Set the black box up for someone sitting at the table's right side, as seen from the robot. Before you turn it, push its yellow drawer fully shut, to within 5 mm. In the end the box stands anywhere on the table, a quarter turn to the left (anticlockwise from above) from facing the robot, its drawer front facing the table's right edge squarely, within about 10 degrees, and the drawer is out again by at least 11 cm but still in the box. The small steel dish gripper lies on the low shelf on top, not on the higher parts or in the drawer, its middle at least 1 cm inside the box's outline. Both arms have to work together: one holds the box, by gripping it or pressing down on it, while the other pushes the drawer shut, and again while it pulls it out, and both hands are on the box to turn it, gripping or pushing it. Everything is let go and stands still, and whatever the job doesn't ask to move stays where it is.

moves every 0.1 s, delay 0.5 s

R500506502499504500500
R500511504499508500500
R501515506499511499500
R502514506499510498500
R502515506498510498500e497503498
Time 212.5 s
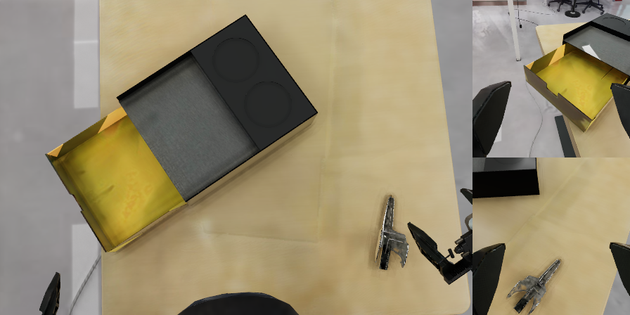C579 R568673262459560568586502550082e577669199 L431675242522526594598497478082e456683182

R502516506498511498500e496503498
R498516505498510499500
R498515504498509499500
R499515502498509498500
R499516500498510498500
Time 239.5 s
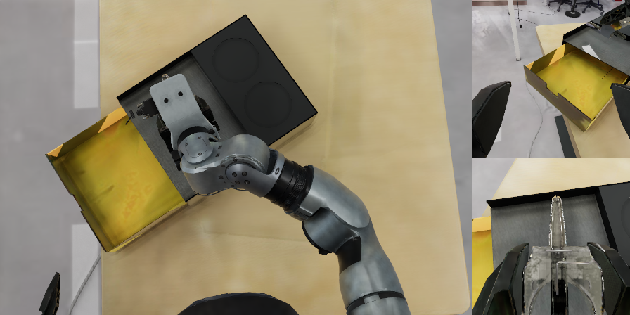C579 R478688303470569566591500542045e532660257 L431675242522526594598497478082e456684182

R500506500
R499512500
R499516500
R500519500 Le500493489
R501513500499501500534 Le500493489
R501508500499501500534
R501504500499501500529 L500498502
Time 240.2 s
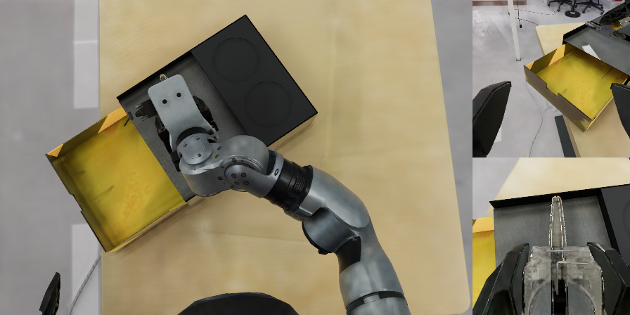C579 R477688303469568567591500542045e532660257 L431675242522526594598497478082e456683182

R501504499499500500510
R501504499
R502504499
R502503500
R501502500
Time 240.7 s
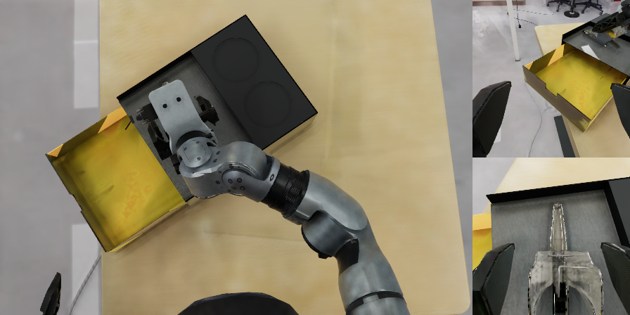C579 R477692303469568567591500542076e532662256 L432675242522526594597497478082e456682180

R503500496 L499504504498500500460
R506498491 L499508509497500501460
R507496487 L498511512496499501460
R505494488 L497510511496499501460e495497499
R505494488 L497510511496499501464e494496499
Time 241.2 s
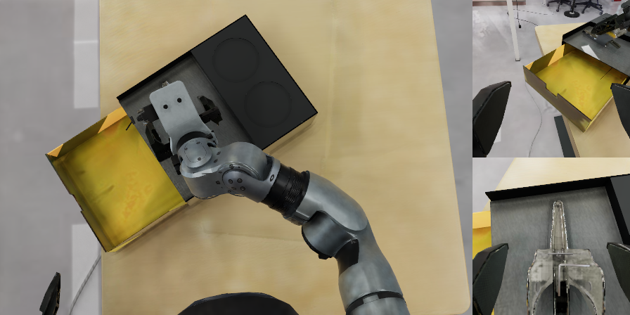C579 R477693302469568566591501542077e533663256 L431675242522526594597497478082e456682180

R506494487 L498510512496500501480
R507495486 L498510514497500501500
R506495489 L497509511497499501500
R506495489 L497510510496499501500
R507495488 L497510511496499501500
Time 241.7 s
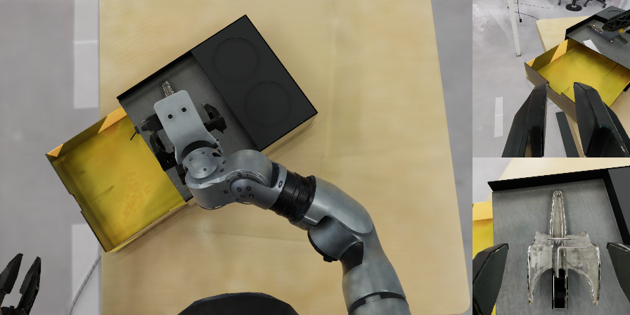C579 R479693299468568566590500543077e535665255 L431678246521531593598497478011e454682180

R507495486 L497511513495499501500
R506495488 L497510511496499500500
R508496490499502501500e502510492 L497510511496499501500
R511498490499504502500e503512491 L496510512496499501500
R513498491499505502500 L496511513496499502500
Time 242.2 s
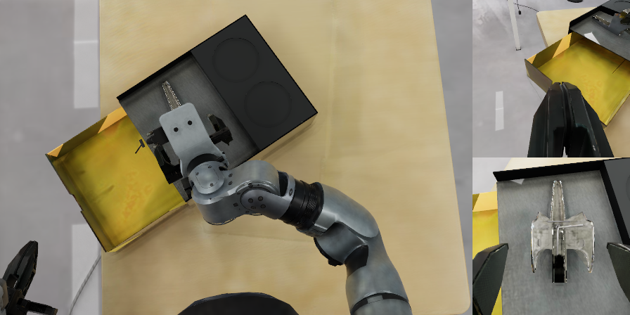C579 R481691293468568566590500543077e537668253 L430682251521536591598498478000e451681182

R510496493500504502500 L497510510496499501500
R511498495498506504500 L497510510496499501500
R514501496498509506500 L497509512496499501500
R516502497498511507500 L496510514496499501500
R513500499499510506500 L497509511496498501500
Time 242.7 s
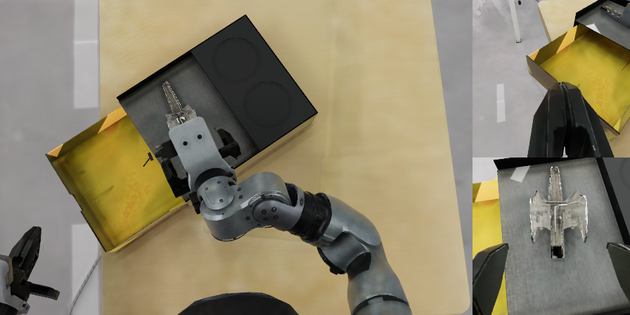C579 R485690288469568567592502540077e539672250 L429686257521541589598498479000e448681185

R514500502499511506500 L497510511496498502500
R515501502499511506500 L497509511496499502500
R516502502499511507500 L496509512496499502500
R514501502499510506500 L496508511497499501500
R512502502499509505500 L497508510497499501500
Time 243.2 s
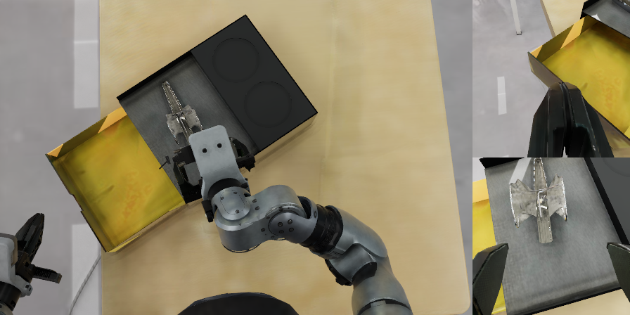C579 R490690286472567568595510529077e542676246 L429690261519547586598497479000e446682189

R511503501499508505500 L497507510497499501500
R511503500499508504500 L497506509497499502500
R509502500499507504500 L497505509
R507502500499506504500 L497504508498500501500
R507503500499505504500e499507489 L497503508
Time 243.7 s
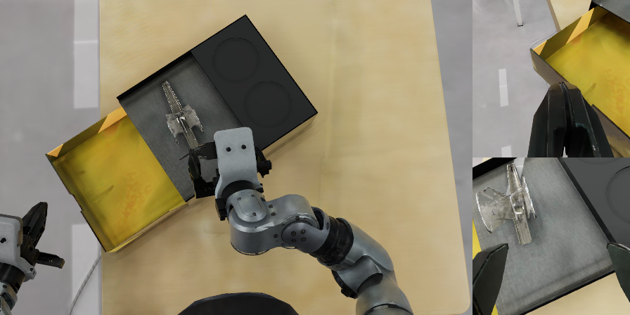C579 R495691287476566571597519516077e545679243 L428694265518551584598498480000e444682192

R505502499499504503500e498506490 L497501506499500502500
R503502499500503503500 L498501506
R502502498500503502500 L498500506
R501503497499503503500 L497500507
R500503496499503503500 L497499506
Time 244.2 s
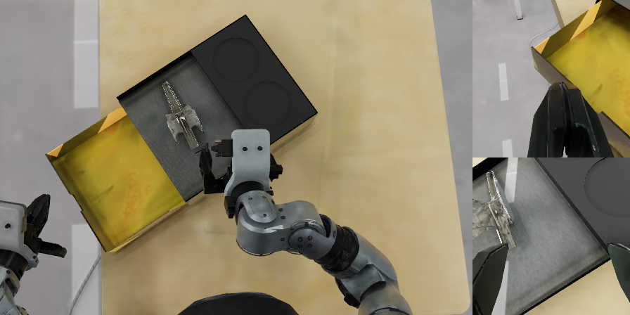C579 R500693287480566572597525504077e546681239 L428698269518555582598497481000e443682196

R501504496499502503500 L498499506
R500503496500502503500 L498499506500499501500
R500503496500502502500 L498499506
R500504496499502502500 L498499506
R499504495499502502500 L497500505
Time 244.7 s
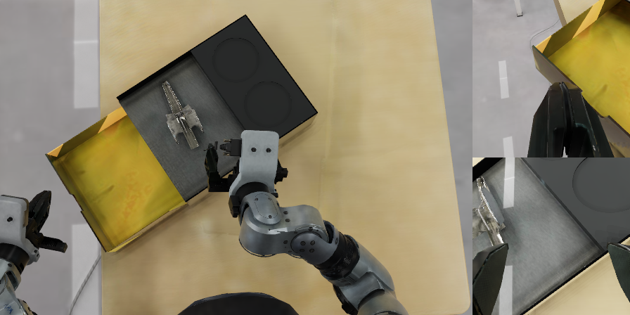C579 R501694287482566573596528499077e546682236 L427699270517556581598498481000e442682197

R499504495499502502500 L497499506
R499503495499502502500 L497499506
R499503495499501503500e495505489 L498498507
R499504495499501503500e494505488 L498498506
R499502497 L498497505
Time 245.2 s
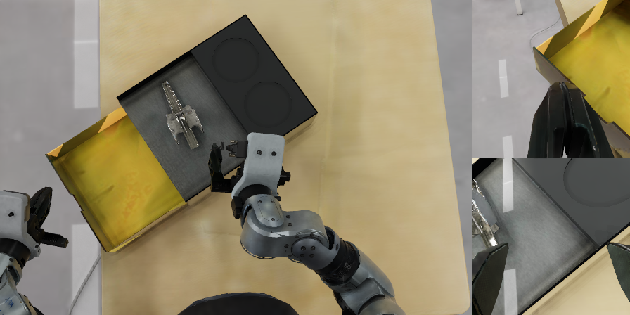C579 R503695287484566574595531494077e546684233 L427700272517557580598497481000e442682198

L498497504
R498500497 L498496504
R497501497 L498495504
R497501497 L499495503
R498501497 L499495503
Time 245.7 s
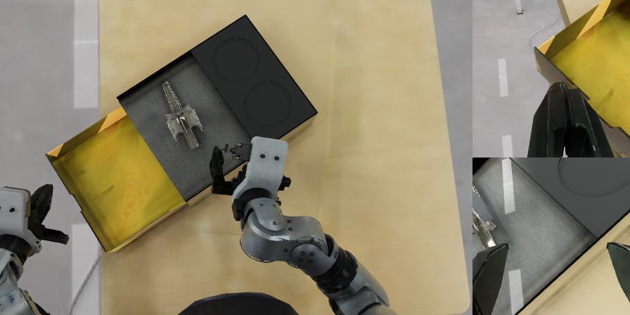C579 R503696286484566574594534490077e545685231 L427702273517557580598497481000e442682199

R498501497 L499496502
R498501498 L499497502
hold
hold
hold
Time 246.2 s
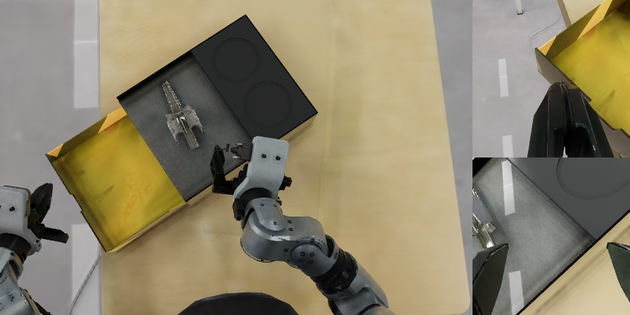C579 R503696286484566574594534490077e545685230 L427701273517557581598498481000e442682200

hold
R501506500 L501505498
R501512499 L502510496
R502516499 L504514495
R502517500 L504515496
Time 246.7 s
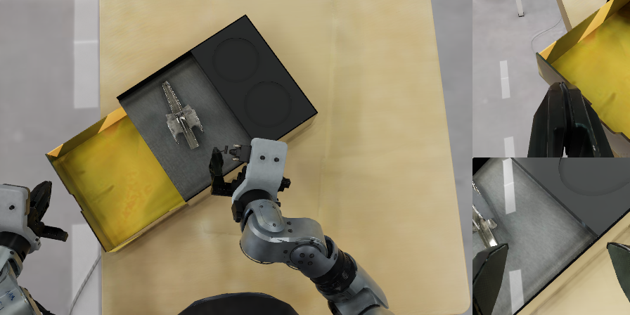C579 R503696285484566574594534491077e545685229 L427701274516556581598498481000e442682200

R502517500 L505516496
R502517500 L506516496
R502516500 L506516495
R502510500 L508511499
R502504501 L510507503
L514504507499503501500
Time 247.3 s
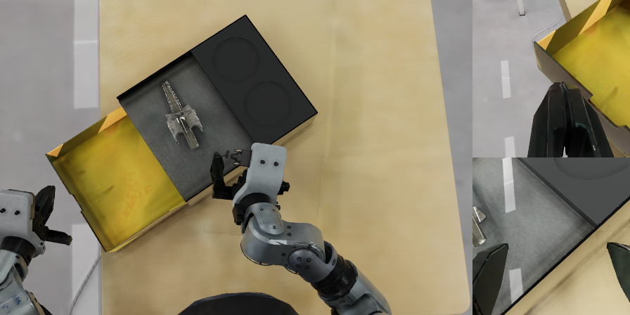C579 R503703285483566573593534491077e546686227 L427705272516556581598499482000e444684198

L516502509499506502500
L518503509498508502500
L518502510499509502500
L519502510499509501500
L514502507499506501500
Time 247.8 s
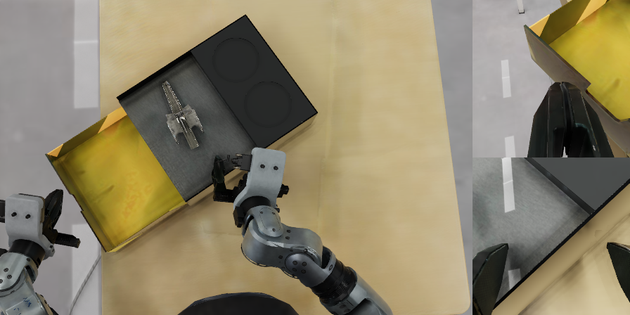C579 R503707284483566573593534491077e547687225 L430708272516556581598500481000e446685197

L514502507499506501500
L516502508499507501500
L518502510499508501500
L518502510499509501500
L518503509499509501500
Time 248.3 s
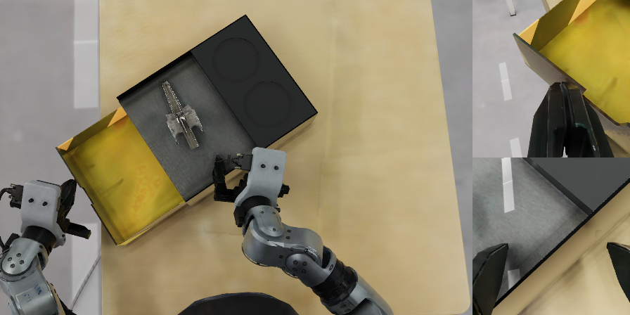C579 R503707284483566573594534491077e547687225 L435709276521558579596503472000e446685200

L514503506499507501500
L515503506499507501500
L516502508499507501500
L518502510499508501500
L519502510499509501500
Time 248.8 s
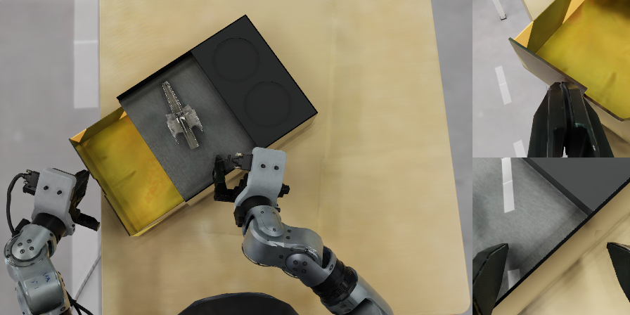C579 R503707284483566573594534491077e547687225 L440709280526559576593506463000e445684204

L518502509499509502500
L514502506499507501500
L514502506499507501500
L515502507499507501500
L517501508499508502500
